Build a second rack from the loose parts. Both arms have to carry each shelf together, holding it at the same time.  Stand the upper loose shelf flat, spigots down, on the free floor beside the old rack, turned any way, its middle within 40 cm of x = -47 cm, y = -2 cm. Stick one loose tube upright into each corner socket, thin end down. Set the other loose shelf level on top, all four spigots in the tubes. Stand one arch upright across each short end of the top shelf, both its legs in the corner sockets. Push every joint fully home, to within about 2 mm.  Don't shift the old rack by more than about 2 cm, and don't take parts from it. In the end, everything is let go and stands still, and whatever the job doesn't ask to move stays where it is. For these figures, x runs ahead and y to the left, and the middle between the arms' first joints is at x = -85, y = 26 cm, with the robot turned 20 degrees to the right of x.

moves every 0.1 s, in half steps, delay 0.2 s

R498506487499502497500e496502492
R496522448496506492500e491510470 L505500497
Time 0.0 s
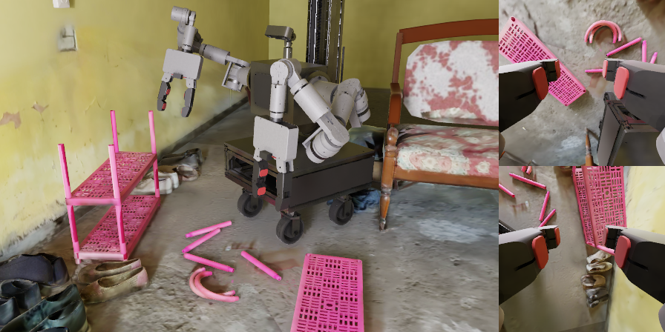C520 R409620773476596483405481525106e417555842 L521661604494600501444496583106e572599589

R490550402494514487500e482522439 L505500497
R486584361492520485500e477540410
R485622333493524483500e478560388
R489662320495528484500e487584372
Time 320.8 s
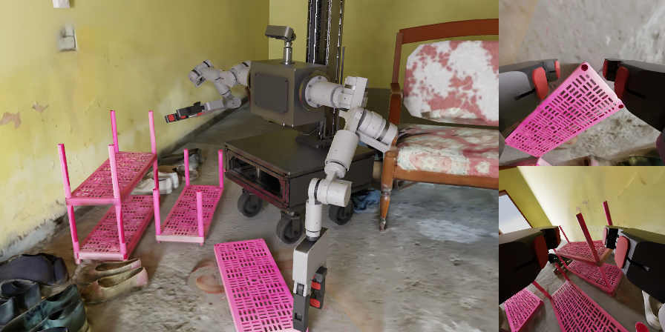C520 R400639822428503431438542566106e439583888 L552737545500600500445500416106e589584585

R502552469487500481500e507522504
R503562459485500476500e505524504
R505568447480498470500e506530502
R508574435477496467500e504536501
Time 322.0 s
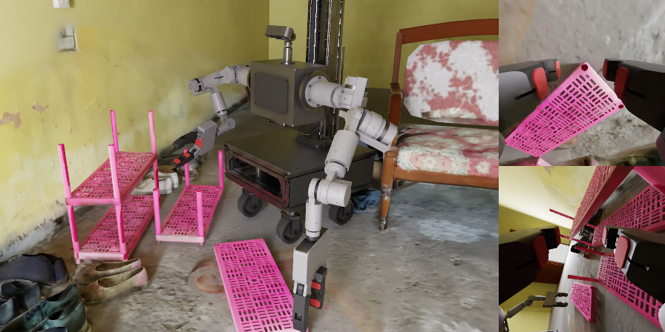C520 R409680776443517420485594531106e441604885 L552737545500600500445500416106e589584585

R569530327477478448500e479546455
R579518328481476450500e475544448
R589508329485474451500e471540442
R598498334488472454500e469534435
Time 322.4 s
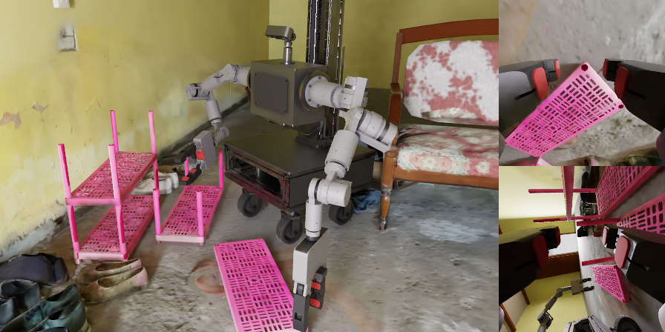C520 R422689742462521410519597514106e437615877 L552737545500600500445500416106e589584585

R605490345493470456500e466526430
R611484360498470460500e465516427
R612480375504470463500e463510425
R616480390509470465500e464502423
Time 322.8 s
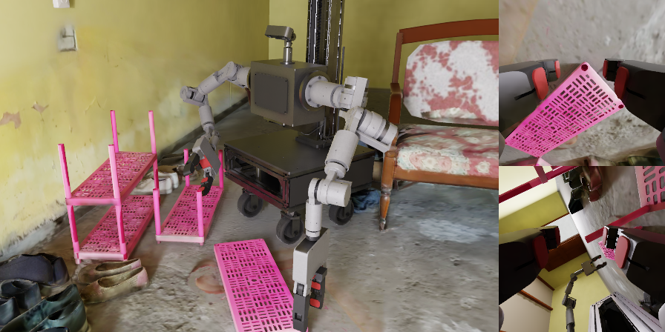C520 R443689709489523403548586515106e430621863 L552737545500600500445500416106e589584585

R611482410514472471500e465494421
R608484428516474476500e467488420
R598488444519476479500e469480421
R589496460523478482500e472474424
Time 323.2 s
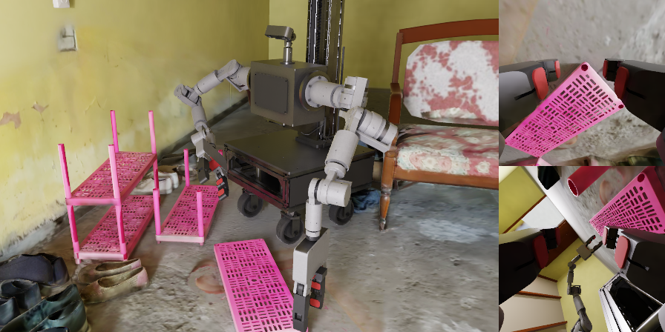C520 R467685687515530406562571532106e423622847 L552737545500600500445500416106e589584585

R578498473523480487500e475470427
R568504486526484492500e481466431
R552510496526488498500e484464434
R534512499525492502500e483458436
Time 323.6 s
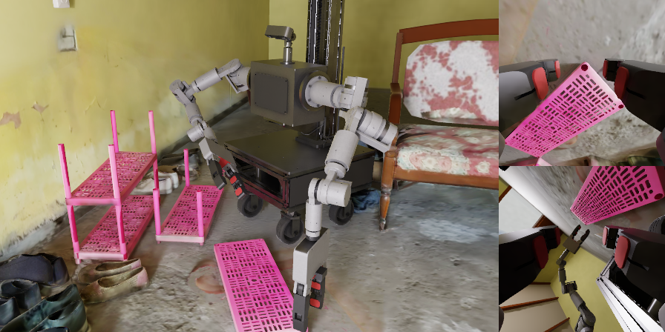C520 R485685680534542416564555553106e418616832 L552737545500600500445500416106e589584585

R526510504522494503500e488460441
R518512510522496505500e493464449
R510510509519498506500e495466456
R503510511517498506500e498468461
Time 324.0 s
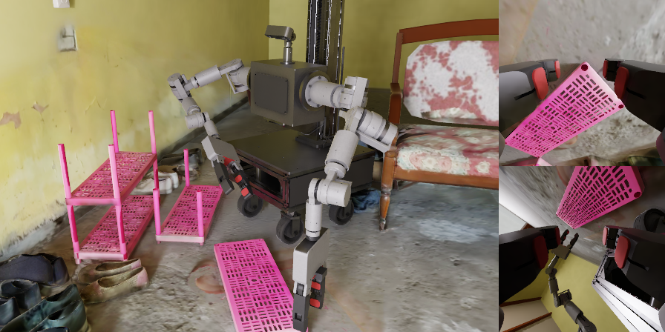C520 R492687681537556426561545565106e415609820 L552737545500600500445500416106e589584585

R499508510513500504500e497472470
R499506510511500504500e499478477
R496504505507500504500e500484481
R497502503e501492490
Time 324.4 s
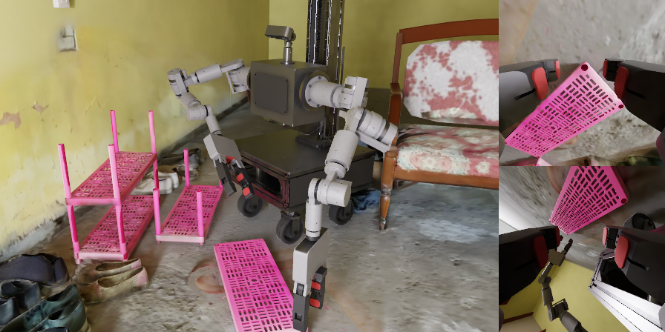C520 R493689683536565433559539570106e414603812 L552737545500600500445500416106e589584585

Re501498496
hold
hold
hold
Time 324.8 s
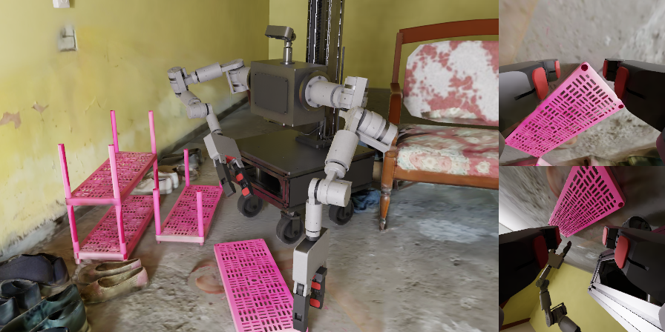C520 R492690683535567435558539571106e414602810 L552737545500600500445500416106e589584585

hold
R494506494501502503500e503500490
R475518473501502509500e508508475
R452532448503502518500e517520459
R430546431503502524500e527532444
R420558423506504527500e537538432
R413568425512506529500e548542423
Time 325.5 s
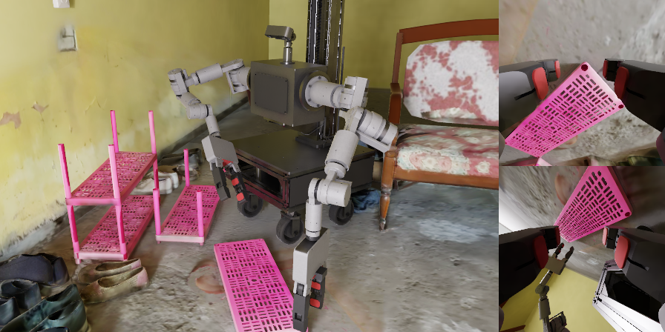C520 R484694676527571435556543571106e417604804 L552737545500600500445500416106e589584585

R418574435517508526500e560544419
R427584459522510524500e568542419
R445592488527508521500e575538424
R468592515530508516500e580532429
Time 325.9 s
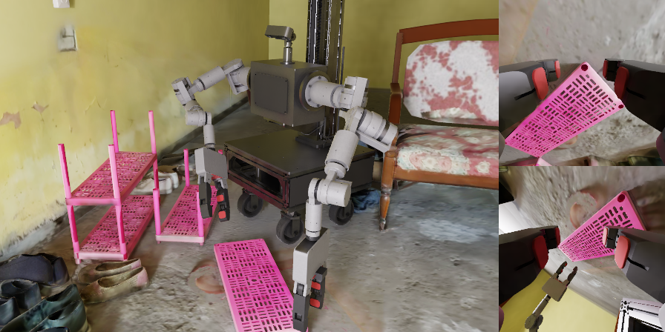C520 R466709661509581441551547572106e427612789 L552737545500600500445500416106e589584585

R491590541535506509500e579526438
R510580558534504505500e574520446
R523568564530502504500e564514460
R528548555525500502500e550510470
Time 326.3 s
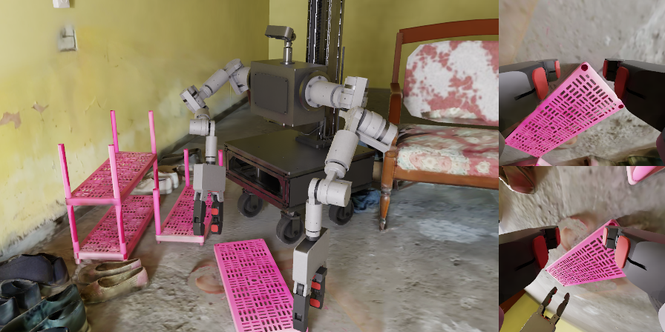C520 R459728666497592461550535579106e442618775 L552737545500600500445500416106e589584585

R520526536515500501500e531504483
R510510516e510502495
R503502503
hold
